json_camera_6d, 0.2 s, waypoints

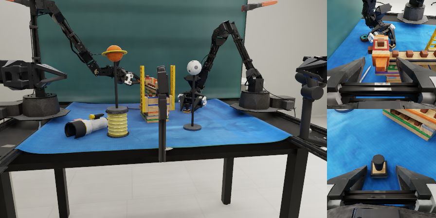R 119 3 1154, -42 66 -63, -88 -13 46, 52. L -107 -134 1094, 92 17 36, 33 21 -92, 55. Camera 274, 0 -98 -22
{"right": {"position": [0.119, 0.003, 1.154], "rotation": [-0.219, -0.745, -0.630, -0.881, -0.126, 0.456], "gripper": 0.052}, "left": {"position": [-0.107, -0.134, 1.094], "rotation": [0.231, -0.964, -0.132, 0.327, 0.205, -0.922], "gripper": 0.055}}

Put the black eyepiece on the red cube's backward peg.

{"right": {"position": [0.120, 0.003, 1.151], "rotation": [-0.223, -0.746, -0.627, -0.884, -0.117, 0.453], "gripper": 0.051}, "left": {"position": [-0.107, -0.133, 1.094], "rotation": [0.231, -0.964, -0.135, 0.326, 0.207, -0.922], "gripper": 0.056}}
